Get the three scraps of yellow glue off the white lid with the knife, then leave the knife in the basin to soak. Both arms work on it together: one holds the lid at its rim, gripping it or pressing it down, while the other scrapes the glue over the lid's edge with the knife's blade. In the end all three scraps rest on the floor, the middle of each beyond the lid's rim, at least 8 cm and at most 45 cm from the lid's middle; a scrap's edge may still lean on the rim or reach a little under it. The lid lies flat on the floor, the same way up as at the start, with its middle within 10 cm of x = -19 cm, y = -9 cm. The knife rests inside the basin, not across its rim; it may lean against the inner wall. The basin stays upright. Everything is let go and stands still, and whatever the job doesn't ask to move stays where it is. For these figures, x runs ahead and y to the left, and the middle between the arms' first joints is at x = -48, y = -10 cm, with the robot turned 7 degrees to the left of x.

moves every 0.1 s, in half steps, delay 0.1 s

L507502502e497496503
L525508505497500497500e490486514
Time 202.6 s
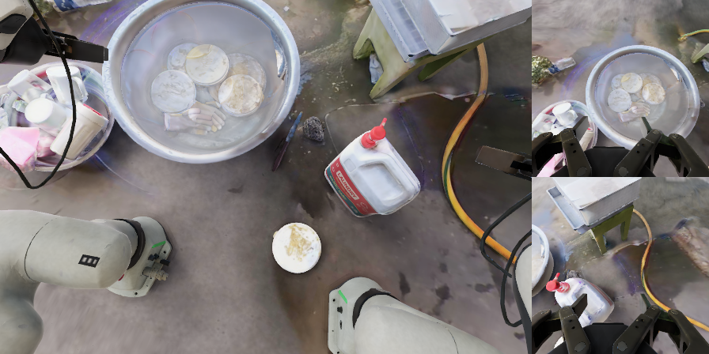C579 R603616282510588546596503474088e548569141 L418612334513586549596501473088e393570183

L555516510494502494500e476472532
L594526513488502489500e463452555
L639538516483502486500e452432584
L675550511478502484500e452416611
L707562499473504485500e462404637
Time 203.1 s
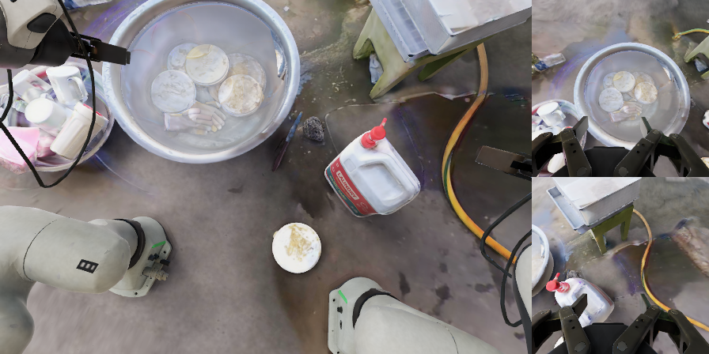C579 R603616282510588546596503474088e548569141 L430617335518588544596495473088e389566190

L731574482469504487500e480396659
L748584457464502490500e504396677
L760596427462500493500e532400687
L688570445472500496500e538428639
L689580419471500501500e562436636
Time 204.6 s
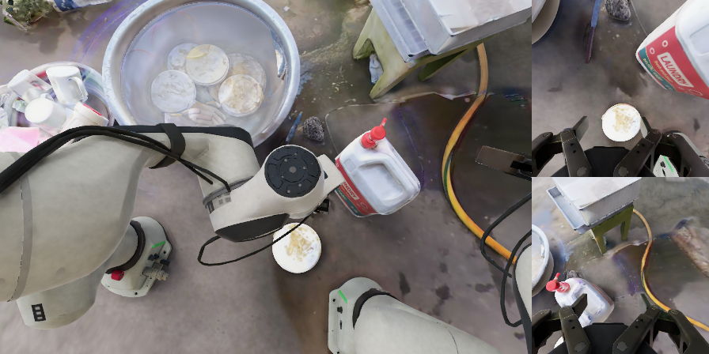C579 R603616282510588546596503474088e548569141 L520674263513599496597486480088e418541245

L516624273489494520500e631534477
L499616293491494519500e620538468
L490600331493494517500e602538463
L490576380495494512500e577532466
L497548430498494507500e551524476
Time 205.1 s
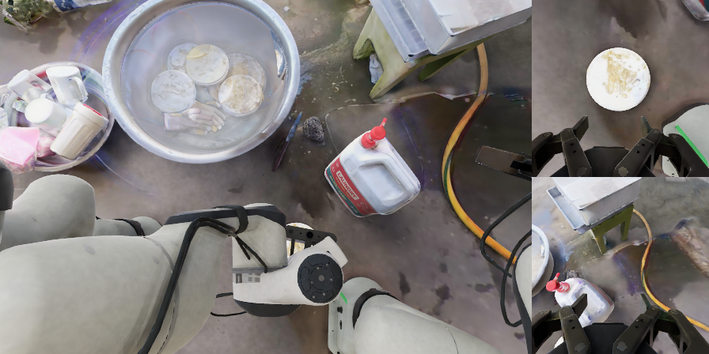C579 R603616282510588546596503474088e548569141 L519696223500600490598498482088e438546241

L505522469499494502500e528512487
L512504490500494500500
L514496498
L512494498
L509494495
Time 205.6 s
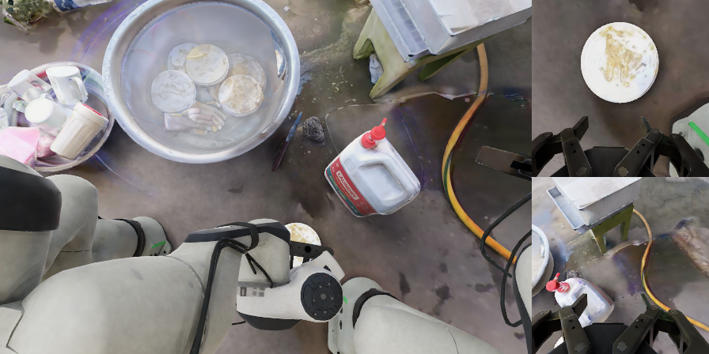C579 R603616282510588546596503474088e548569141 L518701218498599490599501483088e444549239

L508496493
L508496493
L508496493
L508496493
L506496494
L507496496
L503498497
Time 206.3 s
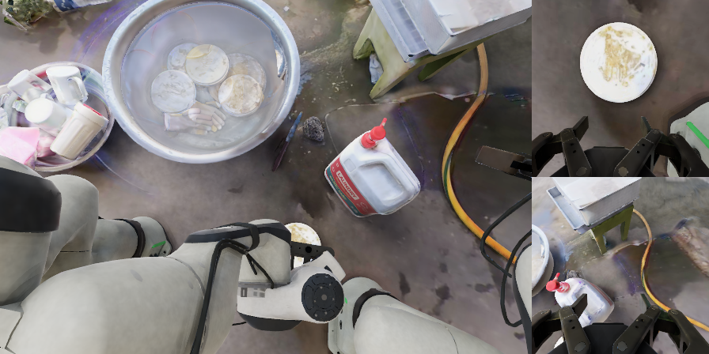C579 R603616282510588546596503474088e548569141 L519701217498599490599500484088e444549238

hold
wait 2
L505510496500496500495
L508522493498496501495
L510534491498494501490
L512540490500496500495
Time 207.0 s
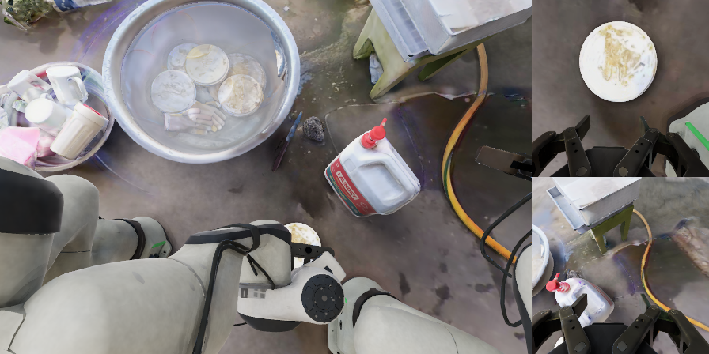C579 R603616282510588546596503474088e548569141 L519702217498599490599500486083e445549238

L510534491
L510530491
L508526493
L508518498
L506518500
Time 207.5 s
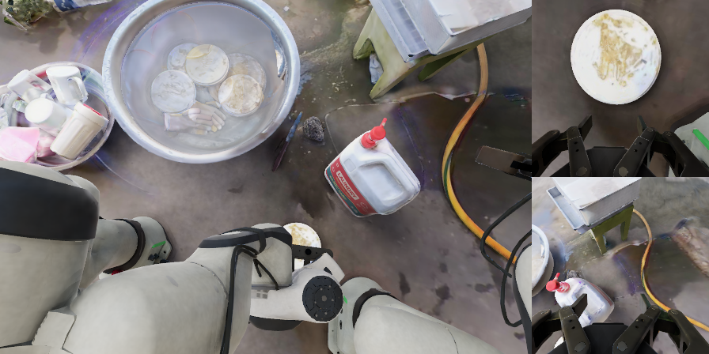C579 R603616282510588546596503474088e548569141 L520707216498599490599501487078e450552237

L504518501
L504520499
L504522499
L504518499
L504512499
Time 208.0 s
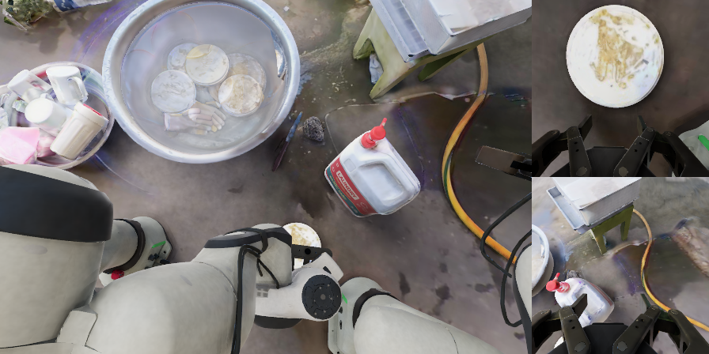C579 R603616282510588546596503474088e548569141 L520710216498600490599501487078e452553237

L504508499
L504504499
L504502499
L504502499
L504502499
L502502499
L501502498
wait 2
L502502508498500501477
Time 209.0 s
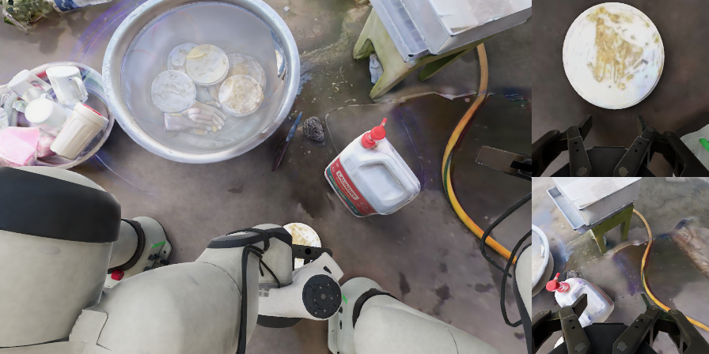C579 R603616282510588546596503474088e548569141 L521711216498600490599500488078e453554237

L503502516498500501477
L506502527500496500477
L511502536500492500493
L517502543500484500500
L520502544502478499500
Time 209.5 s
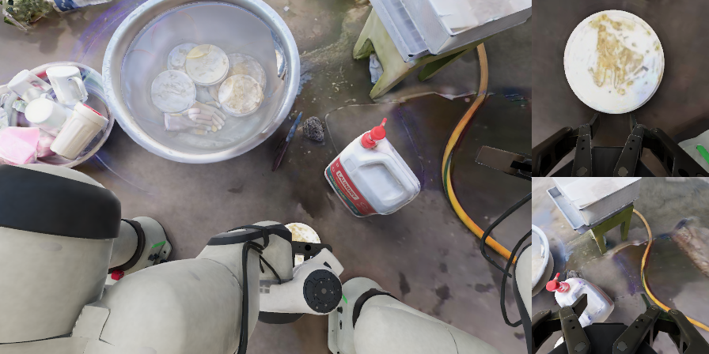C579 R603616282510588546596503474088e548569141 L521711218499600490600500490055e453554237

L523502549502470499500
L524502551504464499500
L526502557504458501500
L525502561504454501500
L522502564505452503500
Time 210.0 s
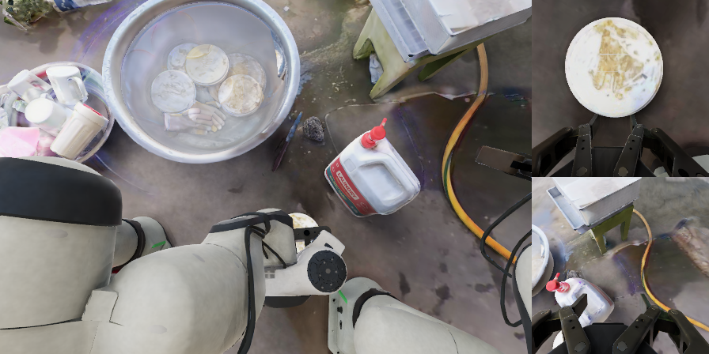C579 R603616282510588546596503474088e548569141 L525711227501600492600500509055e454555239

L518502566505452503500
L512502567505450503500
L508502567503450503500
L502502568504450505500
L498502570504450505500
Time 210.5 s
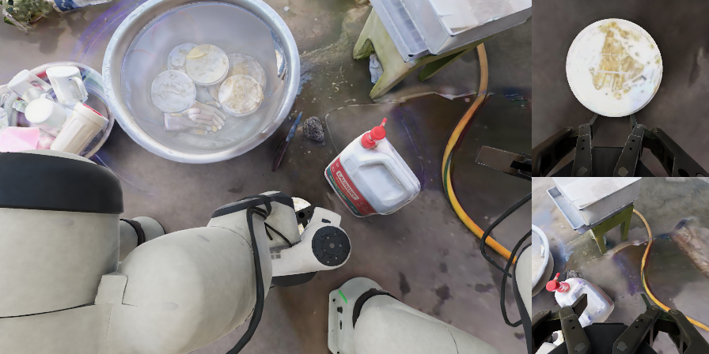C579 R603616282510588546596503474088e548569141 L529711242503600496591499542055e456555240

L496502547503464503500
L491502540502468506500
L490502535502468506500
L488502537502468506500
L489502526501478504500
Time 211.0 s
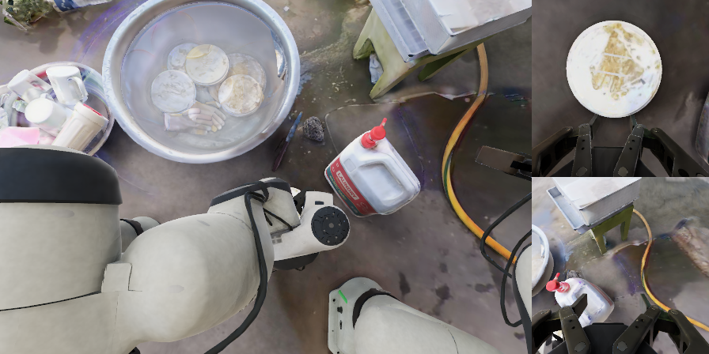C579 R603616282510588546596503474088e548569141 L529711252503600499578499563055e456556241

L488500522499480504500
L489500518499482504500
L487500519499482504500
L487500519499484504500
L485502519500484506500
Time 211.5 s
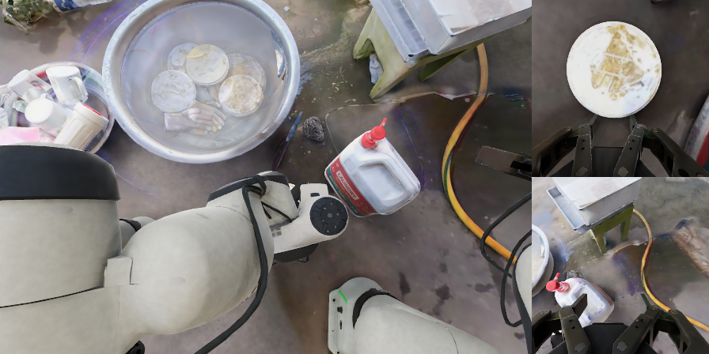C579 R603616282510588546596503474088e548569141 L529711256502600499570499571055e456556241

L484502517500484506500
L486502517502486506500
L488502510501490504500
L489502504499494504500
L490500501
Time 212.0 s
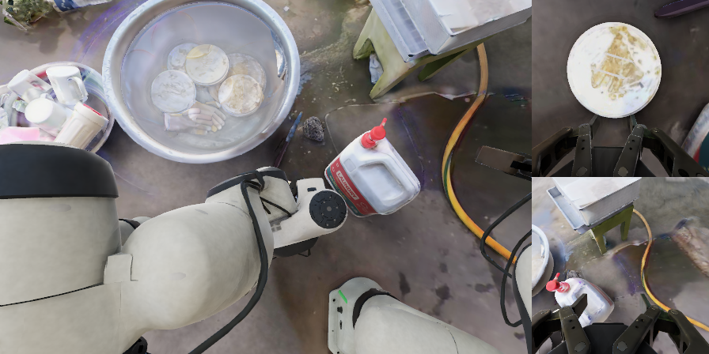C579 R603616282510588546596503474088e548569141 L528711260502600500564499577055e457556242

L490500501
L490500501
L490500501
L491500499
L494500500
L496500499
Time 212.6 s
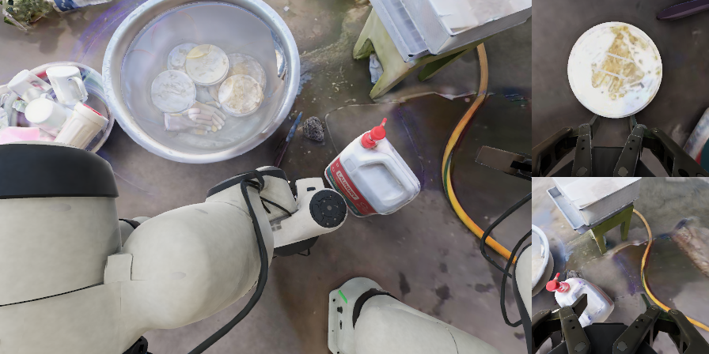C579 R603616282510588546596503474088e548569141 L527711260500600500563500578055e457556242

hold
hold
R477502501490500503494 L501488496500502500500
R454504499481500506494 L505476494501504502500
R434504502471500507489 L503460495503516503510
R421498508467502510494 L501444498505530503510
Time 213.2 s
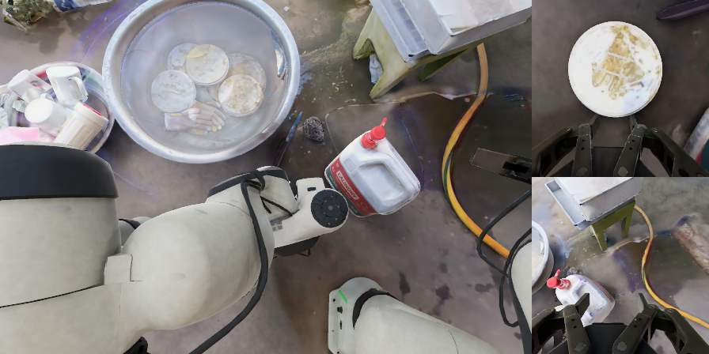C579 R600618281510590542597502474082e548568142 L527711260500600500564500577055e456556241

R416496513466502511489 L494440508505542503516
R417496515464502513494 L486442517505550503508
R417498517462502514488 L475456535507554504509
R419498516462502514494 L468470547509556503500
R417498515462502514489 L461482556509558501500
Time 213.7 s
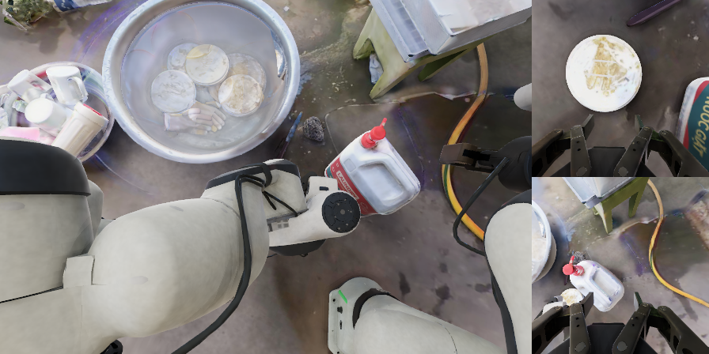C579 R586618280506597523596500473067e550561148 L528704262498600504580499560073e452553242

R417498515462502514494 L457490557509558501500
R414498514464502513489 L457490559508558500500
R414498514464502513494 L459490558510558499500
R414498512464502513488 L459488558510558499506
R414496512464504513494 L461488556510558497506
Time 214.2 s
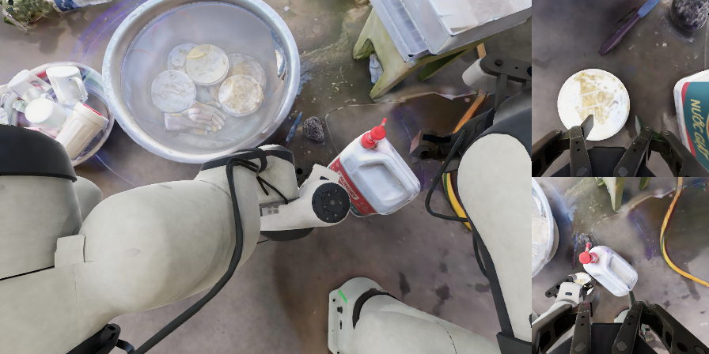C579 R572620280501600501596500473053e554552161 L524704273498599512595499531074e451552244

R414496512462504514489 L460486554508558498508
R412496512462504514494 L459486552508558498500
R412496512462502514489 L461486552508558500505
R412496512462502514494 L461486550506558498500
R435494512472502511494 L470486530504544499500
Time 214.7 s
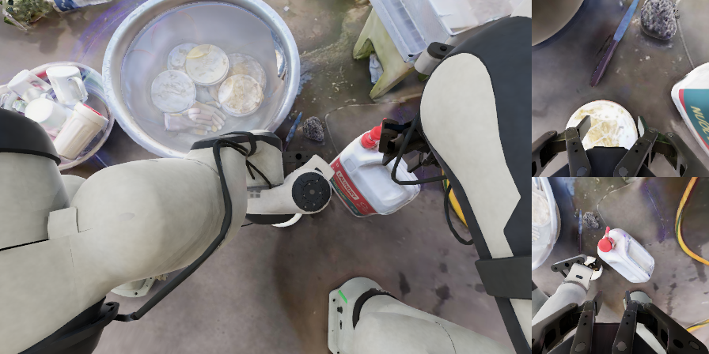C579 R560621280495598482596500473041e556545173 L519705284501598518600499502082e450551247

R439494512476502510494 L471486528503542497500
R442492509478504509494 L474486525504540499500
R443490505477504507495 L476486524503540497500
R453490504481504506500 L477486515501530498500
R457490505483502505494 L479486513501526498500
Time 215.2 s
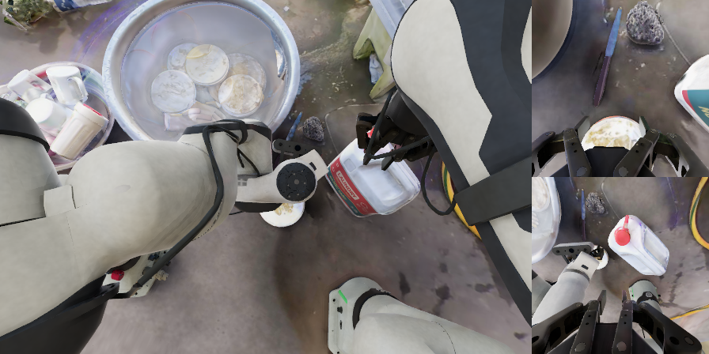C579 R550621281491594468596500473030e559542185 L516705291504598521598500478084e449551250

R460490506485502507494 L480486508501526498500
R462490505485504507495 L481486508501526498500
R462490505487504506500 L481486508501524498500
R464492505487504506500 L481486508501522498500
R463492503487504504500 L481486508501522496500
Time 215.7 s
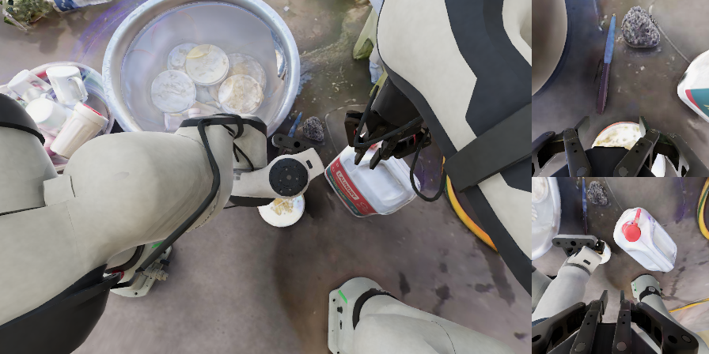C579 R545622281489591460596500473024e560541192 L514705295506597522594501467084e448551251

R463492503487504504500 L483486505501522496500
R470490503489502504500 L484488501499518496500
R476490503493502504500 L484488496499514496500
R480490504495502504500 L488488493497512497500
R482490503495504504500 L489486491497512497500
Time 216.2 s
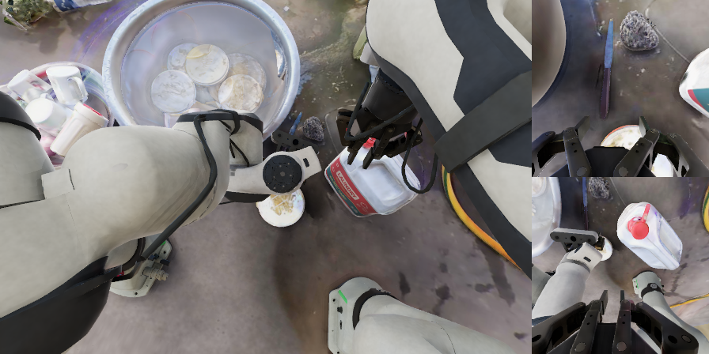C579 R542622282488589456596499473024e560541195 L513705297508597523592502462084e448551252

R484490501495504504500 L489486491497510497500
R484490501495504504500 L490486488497510497500
R484490503495504504500 L491486486497510497500
R484490503497504503500 L491486486497510497500
R484490503497504503500 L491486486497510497500
R484490503497504503500 L491486486497510497500
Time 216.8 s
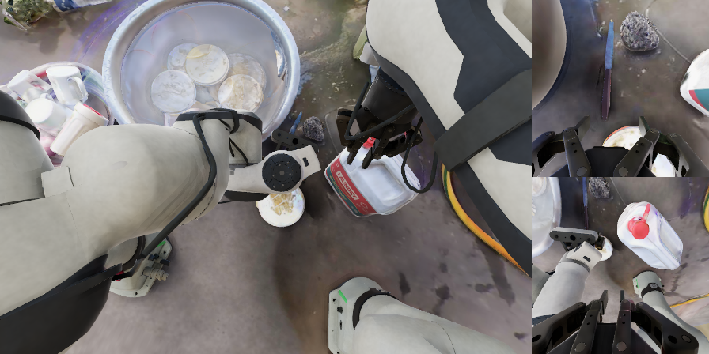C579 R542622282488589456596499473024e560541195 L513705298508597523592502461084e448551252

R484490503497504503500 L490488488497508497500
R484490503497504503500 L491490492
R486492502 L494494495
R490494503 L499498496
R494498502
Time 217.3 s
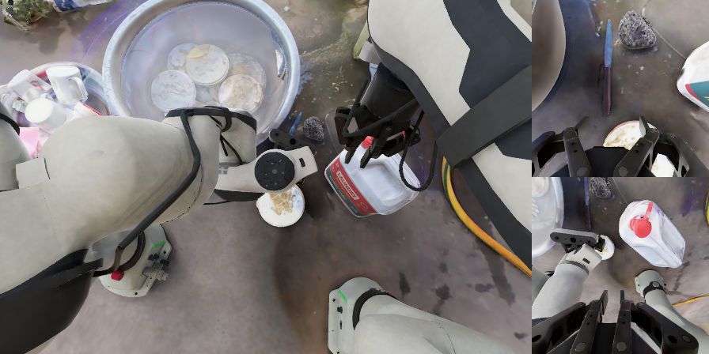C579 R540621282487589456596500471024e560541196 L512703297510597522591500458084e445549253

hold
hold
hold
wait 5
R502500499505470515500 L504508513
R502500499509440531500 L506514525
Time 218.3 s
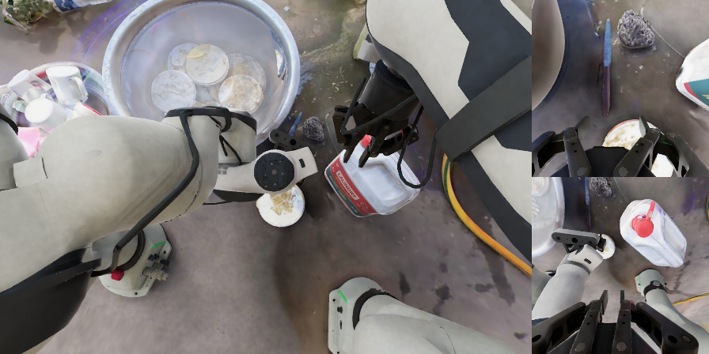C579 R540621282486588455596500471024e561541197 L512703296510597521590500457084e445549253

R502500499515404548500 L509520537
R504500501518382559500 L514526546499502502500
R509502501520368565500 L519528549
R512504505520366565500 L525530547
R516504505516402545500 L524526537
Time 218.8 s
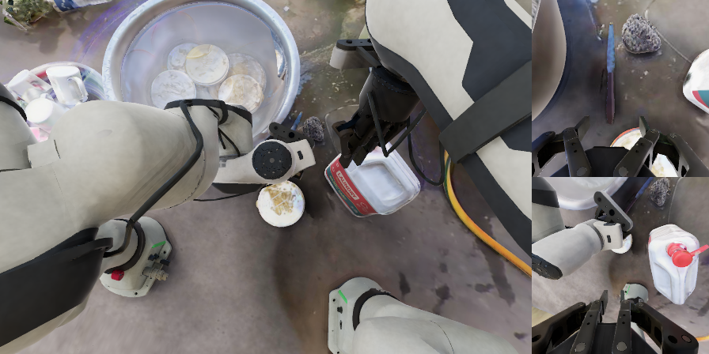C579 R538620281485588455588533535024e562540197 L511705301511597520590499456084e446550256

R519506507518400545500 L523526533
R521506508518398545500 L520524531
R522506510517412536500 L518522526
R522506512519406540500 L517522522
R524508511523394547500 L517522522
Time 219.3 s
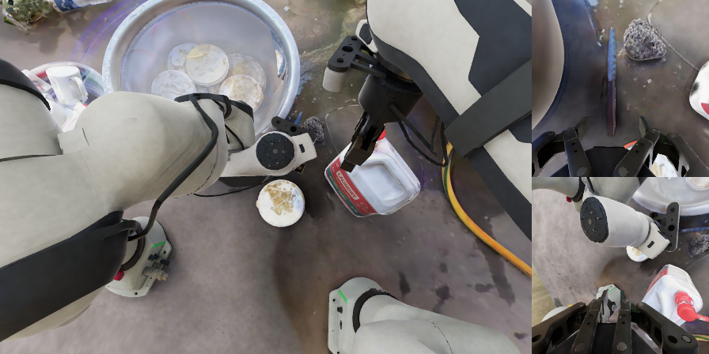C579 R537619280483587454537549579024e564540198 L513707306510597520590500456084e449553259

R524508511520410538500 L516520518
R524510511521402542500 L516520518
R524510511523388549500 L515520516
R524510511526370559500 L515520514
R524510511528364563500 L517520514
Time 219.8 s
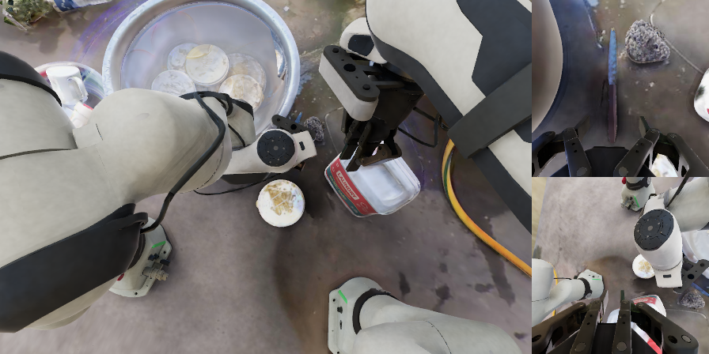C579 R537619281483587454465539585024e565540199 L513709308510597520590500456084e451554260

R524510511525380553500 L516518512
R522510512522398544500 L516516510
R522510510516434524500 L515514508
R522510512512462511500 L513512509
R524510511509480501500 L512510507
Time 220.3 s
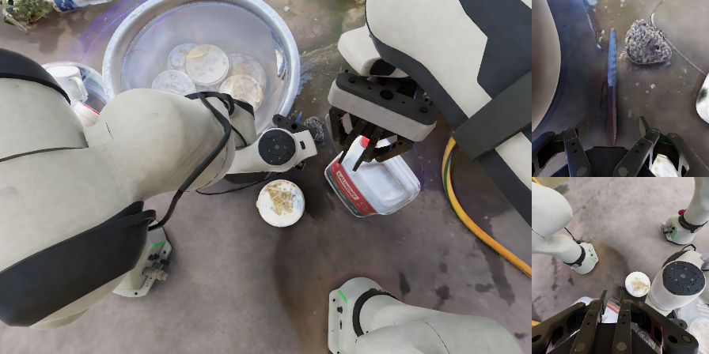C579 R537619281483587453413510549024e567540199 L514710309510597520590500456084e452555261

R524510511508488498500 L510508505
R524510511507490496500 L508508506
R524510511507490496500 L508506506
R526510511505492496500 L508506506
R526510511505492496500 L508506506
